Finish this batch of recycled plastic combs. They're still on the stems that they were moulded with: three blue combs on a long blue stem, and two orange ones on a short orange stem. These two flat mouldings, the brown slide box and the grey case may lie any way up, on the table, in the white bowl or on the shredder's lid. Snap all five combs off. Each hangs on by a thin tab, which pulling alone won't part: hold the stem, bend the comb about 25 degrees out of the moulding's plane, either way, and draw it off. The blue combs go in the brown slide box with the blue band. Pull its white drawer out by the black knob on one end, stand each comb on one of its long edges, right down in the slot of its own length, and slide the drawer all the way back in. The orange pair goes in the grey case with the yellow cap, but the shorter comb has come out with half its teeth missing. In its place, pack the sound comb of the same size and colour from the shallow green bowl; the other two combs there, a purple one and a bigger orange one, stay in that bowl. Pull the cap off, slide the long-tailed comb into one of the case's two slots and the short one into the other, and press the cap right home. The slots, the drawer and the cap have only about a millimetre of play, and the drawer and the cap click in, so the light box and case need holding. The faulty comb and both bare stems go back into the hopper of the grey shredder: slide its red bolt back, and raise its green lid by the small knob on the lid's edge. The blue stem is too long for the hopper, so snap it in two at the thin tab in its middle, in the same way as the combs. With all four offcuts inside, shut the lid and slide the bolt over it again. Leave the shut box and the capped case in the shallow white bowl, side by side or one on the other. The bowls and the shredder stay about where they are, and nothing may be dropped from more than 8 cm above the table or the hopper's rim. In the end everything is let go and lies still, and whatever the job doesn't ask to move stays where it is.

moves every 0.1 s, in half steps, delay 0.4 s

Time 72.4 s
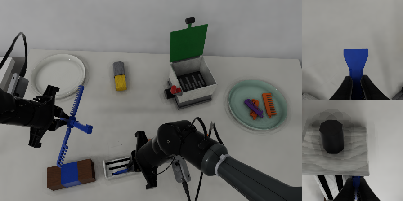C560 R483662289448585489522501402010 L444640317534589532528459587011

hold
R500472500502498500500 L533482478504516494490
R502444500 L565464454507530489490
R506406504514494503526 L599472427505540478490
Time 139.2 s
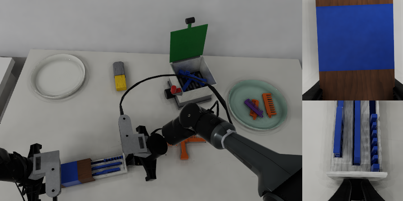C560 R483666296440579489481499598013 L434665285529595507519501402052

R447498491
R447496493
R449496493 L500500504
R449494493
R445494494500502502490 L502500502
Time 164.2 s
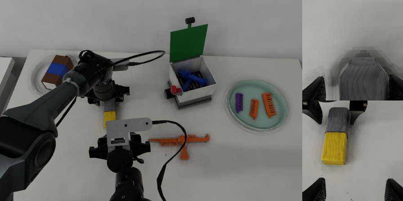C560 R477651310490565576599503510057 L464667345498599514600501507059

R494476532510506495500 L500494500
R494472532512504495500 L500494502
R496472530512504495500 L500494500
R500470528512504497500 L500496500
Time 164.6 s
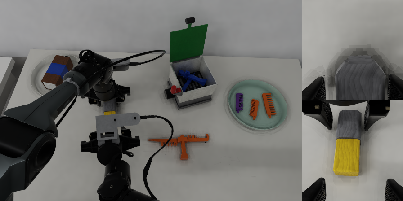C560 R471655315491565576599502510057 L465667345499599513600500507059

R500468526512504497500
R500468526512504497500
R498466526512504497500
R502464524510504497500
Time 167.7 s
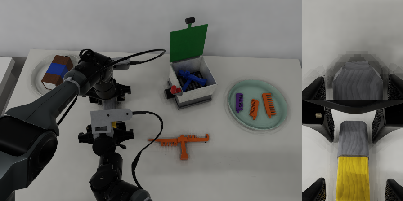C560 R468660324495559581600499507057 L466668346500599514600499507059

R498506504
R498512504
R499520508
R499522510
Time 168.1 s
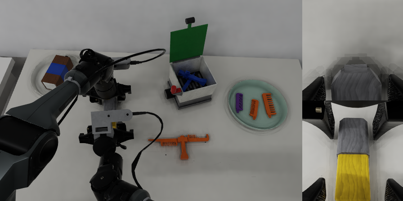C560 R468662324496559581600498507057 L466668347500599514600499506059

R499518510
R500512506
R499508508
R499506510
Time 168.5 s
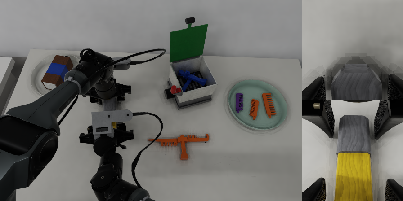C560 R467664325495559581600499507057 L466668347500599513600500506059

R499508514502500500500
R501506512
R501504508
hold
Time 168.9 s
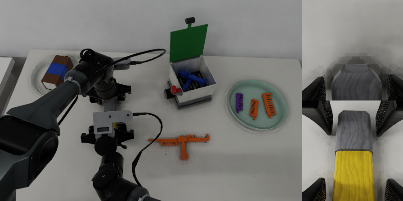C560 R467667326495559581600499507057 L466668347500599513600500506059

R498496500
R500496500
R500496500
hold
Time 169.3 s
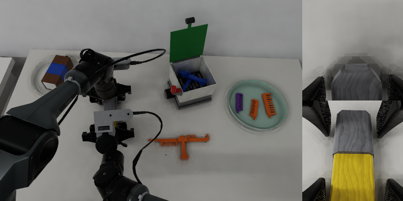C560 R468668328495559581600498507057 L466668347500599513600500506059

hold
R500498500500502500460 L500500500500502500460
R500498500500502500460 L500500500500502500460
R502500500500502500460 L500500500500500500460
R504502498500500500466 L500500500500500500462
R504502498500500500466 L500500500500500500462
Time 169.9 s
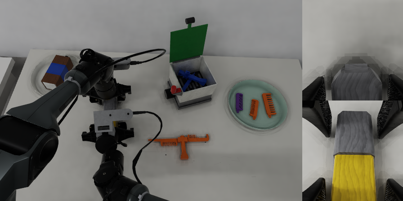C560 R467668328495558581600499507050 L466668347500599513600500506052

R504502498500502500466 L500500500500500500462
R502502496 L500500504
R502504494 L498498506502500500490
R499504492498500498490 L499496510
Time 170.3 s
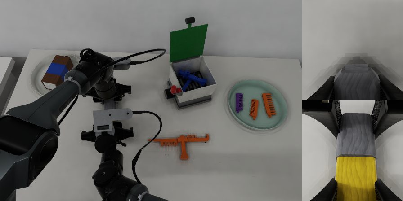C560 R467668329495558581600499507035 L466668347500599513600499506039

R497506490 L499496512506500500490
R497506488 L499494514508500499490
R497508486 L499492518508502499490
R497508480 L499492518508502499490
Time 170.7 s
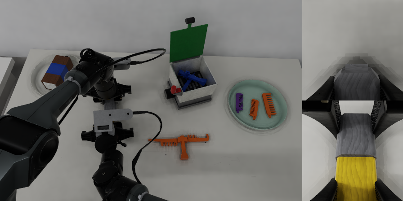C560 R467668328495558581600500506035 L466668346500599513600499506039

R496508474 L499492516508502499490
R500508470 L499494516508500499490
R502506466 L499494514506500500490
R503506458 L499496510
R503506454 L499496508
R503504458 L498498506504500500490
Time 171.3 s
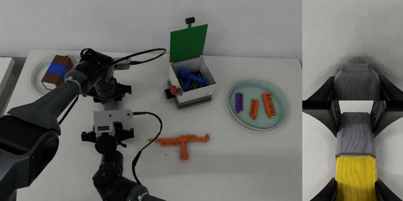C560 R467668327495558581600499506035 L466668346500599513600499506039

R502502464 L498498502
R502502472 L496500502500500500490
R504502476 L496500500
R505502478 L496500500
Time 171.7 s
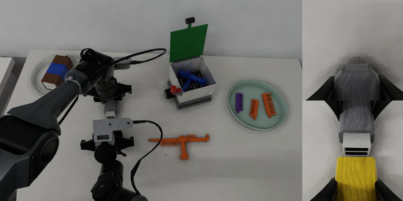C560 R468668321495559581600499506035 L466668347500599513600499506039

R505502478 L496500498
R505500480 L496500498
R505500482 L496502496
R505500490 L496502496
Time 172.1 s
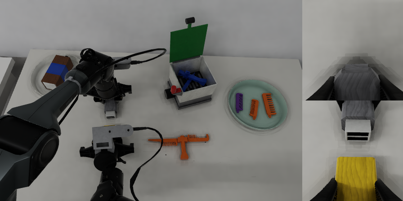C560 R468668316495559580600500507035 L466668347500599513600499506039

R506500496 L496502498
R504500498 L496502498
R504500498
R504500498
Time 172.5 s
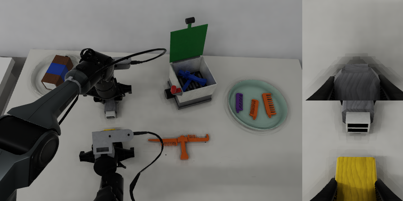C560 R468668313494559580600500507035 L466668347500599513600499506039

R504500500
hold
hold
hold
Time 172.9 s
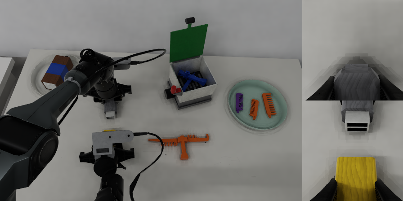C560 R468668313495559580600500507035 L466668347500599514600499506039

hold
R500502500502500500522 L498500500498500500522
R500502500502500500522 L500500500498500500522
R500502500500500500518 L500500500498500500518
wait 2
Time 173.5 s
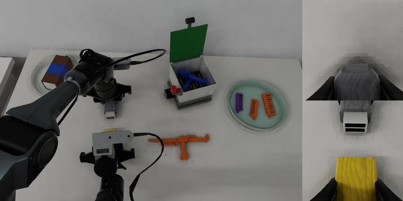C560 R468668313495559581600499507036 L466668347500599514600499506040

L504498502
L504496502
R502470498 L504466502504500500500
R504438498 L502434500506500498500
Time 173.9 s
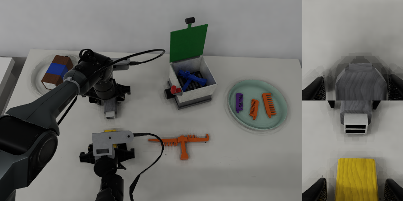C560 R468668313495558581600499507055 L465668346500599513600499506060

R520410503494502506500 L500424500506500498500
R537396508491504515500 L500426504508500497500
R559390512486506529500 L502452502506500498500
R569390513483506541500 L502474500
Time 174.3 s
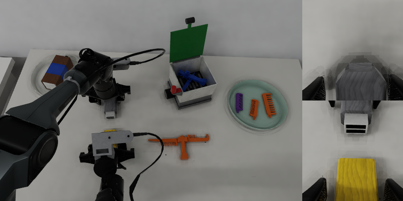C560 R468666313495558581600498507055 L465667346500599513600500506060

R561384508483506553500 L487470493506512500500
R548376503484508559500 L473458490508522501500
R530370502488506563500 L459442481512540503484
R518366503492504561500 L450436477516552505484
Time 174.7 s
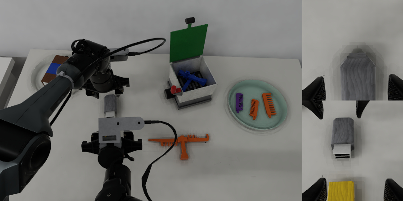C560 R475648314493561579600507503055 L465658347500599515600499506060

R507366510500500556500 L456444475519560509492
R499364516505498550500 L466454476521562513500
R492360529515496539500 L481468479519562517500
R489352539522492531500 L491476481519562519500
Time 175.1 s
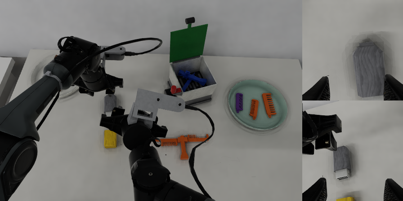C560 R487626315482562576593536493055 L461651344501598518600500491048

R490356555531492514500 L497484484519562521500
R492362565538492499500 L503488488520564523500
R495386571539494485500 L513494491518564525500
R493410573538494473500 L520498493518564525500
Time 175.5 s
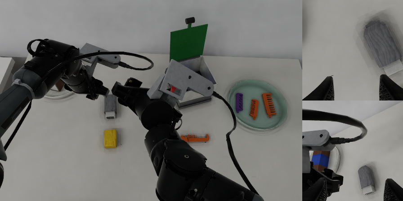C560 R492604319473555579581557488055 L455642339503597526590509458044

R486442559530492474500 L526502494516564525500
R479460545525492478500 L530504496516564527500
R472474528517490489500 L538506496516566527500
R469480516514488495500 L544508495516568529500
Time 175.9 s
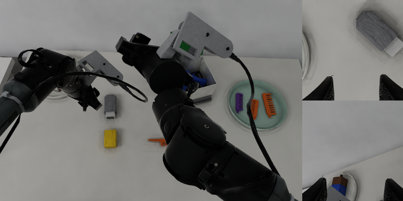C560 R496584329476541588582557495055 L455639335502595532568522431044

R469482510510486499500 L550510497514566529500
R466482508510486501500 L552512497514564529500
R466482508510486501500 L556514496512564527500
R466484506508486501500 L560516496512564527500
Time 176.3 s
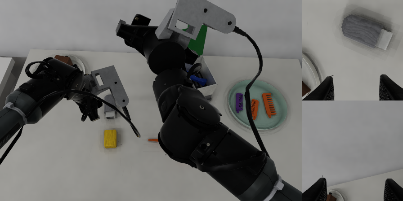C560 R498579336483536592588547498055 L459639332501593537535535413044

R468484504508486501500 L566520496512564529500
R474486502506488502500 L570524493510564529500
R480488499504492504500 L576532491508562532500
R488492499502496504500 L577532489508562532500
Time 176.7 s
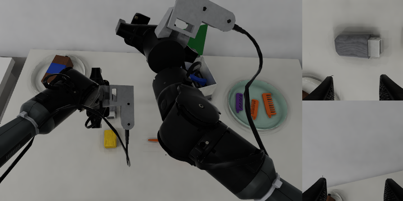C560 R497579336483536592589546499055 L467639330501591542497542409044

R496496498 L585530488510562531500
L589528488510564531500
L593530484510562531500
L595532480508562534500
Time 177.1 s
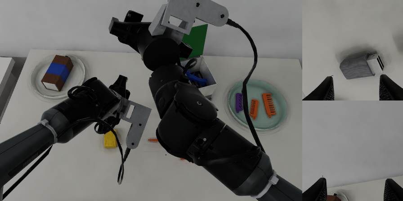C560 R494578337478533592588547504055 L477642327502590544459541418044

L596534474508560536500
L596536468508560536500
L598540459508558538500
L597542455511558539500
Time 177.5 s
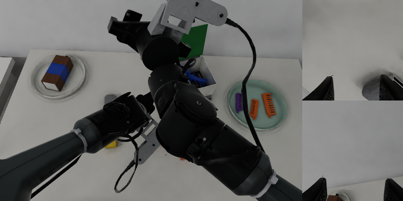C560 R494577337477533592588547505055 L491646324502589546428533440044

L589540454510552537500
L581536455510546535500
L560526466510534527500
L541518477509526521500
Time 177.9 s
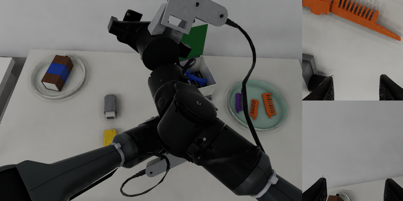C560 R494577337477533592588548505055 L507652317502588548407519468044

L520508493509516513500
L506502502507510510500
L500498506506504506500
L498498506504504506500
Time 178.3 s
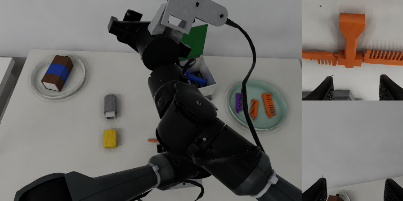C560 R494577337477533592588548505055 L521658309500586550400505492044

L498498506504504506500
L498498506504504506500
L498500504504502504500
hold
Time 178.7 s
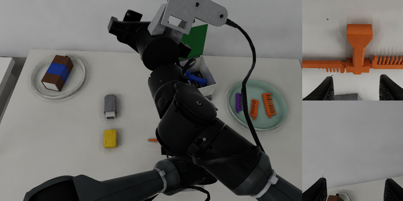C560 R494577337477533592588548505055 L523659308500586551400503496044

hold
hold
hold
L498516498498500500500
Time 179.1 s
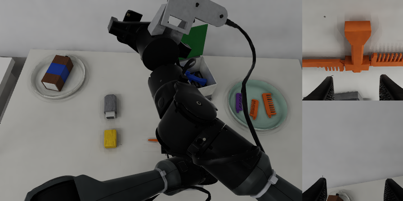C560 R494578337477533592588548505055 L523658308499585552400501498044

L496528496496500500500
L498530496
L496532498496500500486
L498530500496500500486
L496526500496500500493
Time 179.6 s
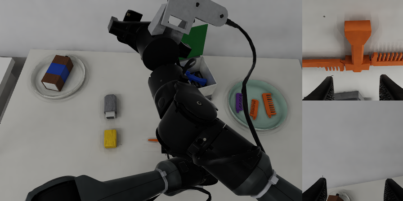C560 R494577337477533592588548505055 L523659309499585553400500498044

L496524500
L496524500
L496524500
L494524502
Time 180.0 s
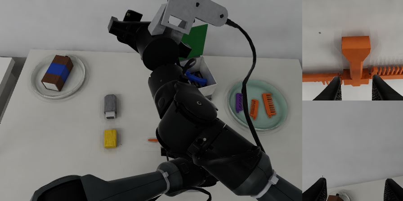C560 R494577337477533592588548505055 L522663308498586551400499498030

L494518502
L494512502
L494508502
L494506502
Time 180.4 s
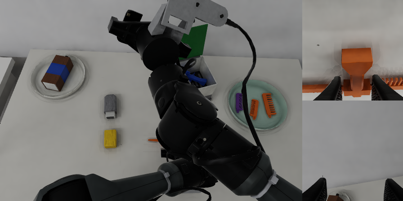C560 R494577337477533592588548505055 L522666308498586551400499498030

L496506502
L496506500
hold
hold
hold
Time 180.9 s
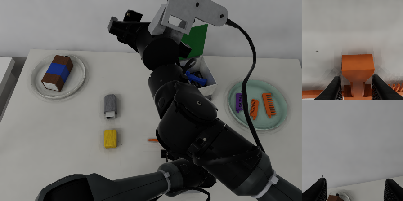C560 R494577337477533592588548505055 L522667308499586551400499499030

hold
L500500500500500500470
L500500500500500500470
L500500500500500500485
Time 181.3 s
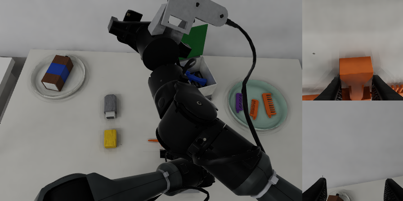C560 R494577337477533592588548505055 L522668308499586550400499498030

L500498500500500500489
L500498500500500500489
L500498500500500500489
R486502501487492513480 L496478498498498500490
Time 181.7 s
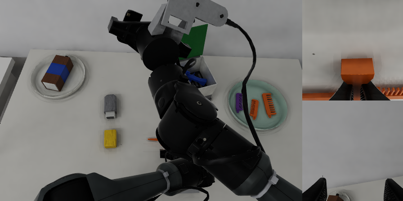C560 R494577337477533592588548505055 L522668308499586550400499498011

R472504500472484528480 L492456499498496498490
R456518499460474533490 L463446490492484495490
R446538500454466531500 L441442482485472489490
R440566496455460519500 L416456471477460485490
R435582492457456511500 L401468464473450484490
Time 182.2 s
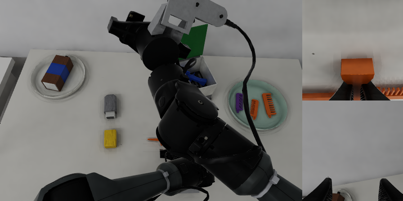C560 R493577337475535590586551504041 L522667308498586550400499498011

R433594484462450506500 L399478457471444480490
R432600478464444506500 L399482451470442478490
R440604472470440508500 L406486444470442478490
R448610467470438508500 L414490440468440476490
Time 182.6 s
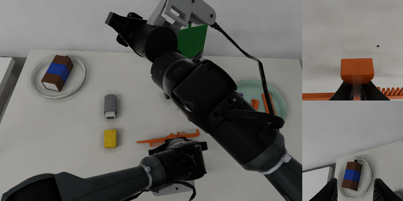C560 R487585336456552573578563502036 L512659305497590543402505483011

R457612463475436514500 L424494437468440474490
R465610458475436522500 L432496434468440474490
R477598457482438531500 L442500434470440474490
R485588457485442539500 L449502433470438474490
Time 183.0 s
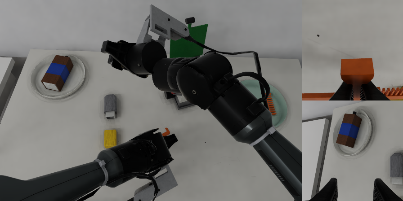C560 R479605332441567545578562512036 L494654299495596529413511452011

R491560460489454545500 L460504435470438472490
R496538466489464547500 L468506438470438470490
R492506474491478541500 L478506443472440470490
R489482479490486537500 L487506449474440472490
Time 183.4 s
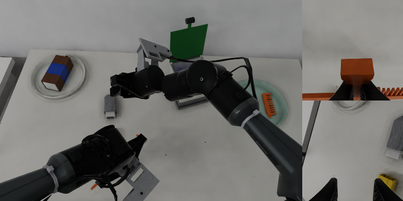C560 R478628326429569513569566531036 L480651289501599515435512425011

R485466481490492531500 L493506454474440470490
R483460483488494529500 L497506458472438468490
R483458485486496527500 L504504464472436468490
R483460485486498525500 L508502467472434468490
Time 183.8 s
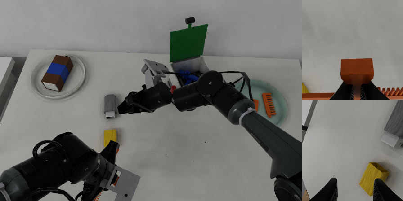C560 R480641323421561499555572541036 L472649280512599506465509407011

R483458485486498525500 L512502475474434466490
R481458485486498525500 L515500481474434466490
R483460487485500523500 L519498491474434464490
R486466493487502519500 L520496497474434464490
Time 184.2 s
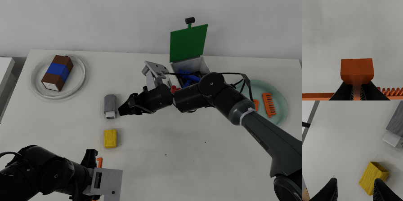C560 R481641322420560498553573544036 L468648274525597502497503400011

R488474499491502517500 L520494505474434464490
R490480503495502512500 L521492511474432464490
R494486502497502508500 L521490517476434464490
R496490500 L520490523476436464490
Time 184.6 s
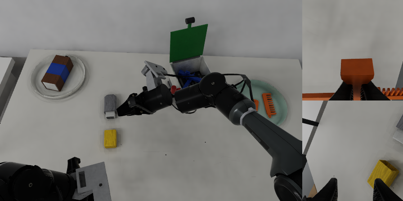C560 R480639320417555494548577542036 L467647270539592505529492405011

R498494500 L518488529475436462490
L516484535473434460490
L513482543473432460490
L509480549473432458490
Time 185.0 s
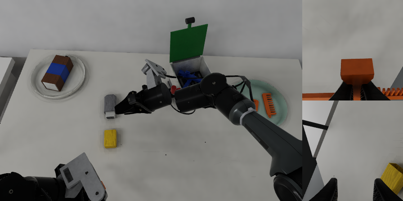C560 R478637321414551494545581539036 L467645271551585513556478420011

L506480554473434458490
L504478558473434456490
L500476562473434456490
L496474566473434454490
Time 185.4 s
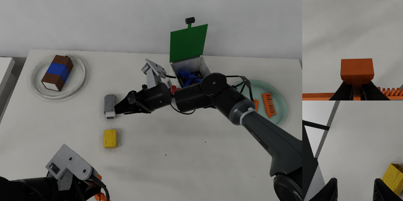C560 R478637321414550494544581539036 L467642275558578524574462444011

L493474571471436452490
L491476575469438452490
L491476577469442452490
L489474581471444450490
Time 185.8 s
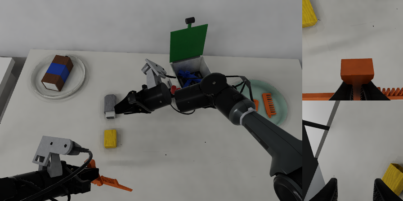C560 R478637321414550494544581539036 L466638283561569538579444474011

L488474589469446448490
L486472593468446446490
L488474597466448444490
L490478599464452440490
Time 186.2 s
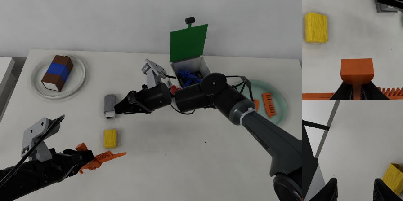C560 R478637321414550494544581539036 L462635292560563549570429505011

L495484601460456439490
L501488600460460437490
L510496596458468435490
L518502593456472435490
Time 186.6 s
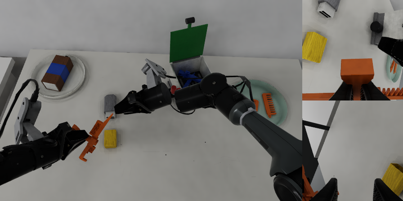C560 R478637321414550494544581539036 L458632304558558557548419533011

L528512586452478435490
L533516582452484435490
L541524569450490439490
L544526559452494441490
